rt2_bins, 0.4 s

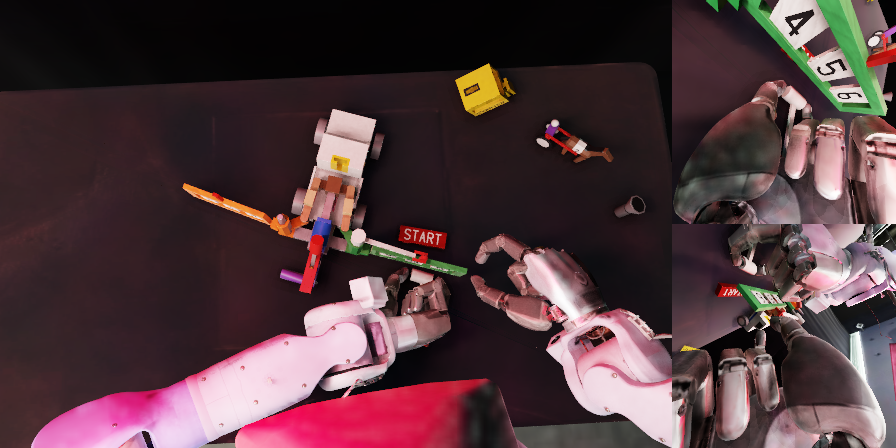R 322 -188 128, 30 69 -66, -92 38 -2, 18, tips -49 -75 197, -45 -100 196, -28 -75 101, -8 -76 93, 11 -84 84. L 332 -124 17, 81 -33 -49, -38 -92 0, 41, tips -51 70 197, -50 123 196, -28 79 97, -7 80 91, 12 87 82. Camera 240 24 946, 20 -2 -98, -11 -99 0

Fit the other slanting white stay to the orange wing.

0 128 128 128 128 128 128 202 128 128 128 128 128 128 128 128 128 128 128 128 128 128 128 128 128 128 129 128 128 255 130 132 127 130 123 127 128 128 128 128 128 128 128 128 128
